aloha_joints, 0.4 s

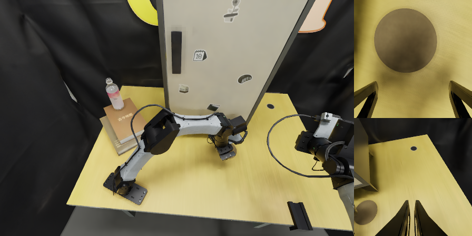R joints 5 69 69 -35 0 0, 367 -279 291, 82 7 -57, 9 -100 0, 9. L joints -46 127 104 -55 -1 1, 339 -32 55, 16 -15 -98, -72 -69 -2, 94. Camera -111 1 781, 58 26 -77, 41 -91 0
[-0.795, 2.224, 1.823, -0.954, -0.015, 0.012, 0.96, 0.088, 1.200, 1.208, -0.608, -0.002, -0.001, 0.10]

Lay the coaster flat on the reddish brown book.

[-0.769, 2.300, 1.900, -0.998, 0.000, 0.037, 0.97, 0.092, 1.200, 1.205, -0.611, -0.005, -0.002, 0.10]
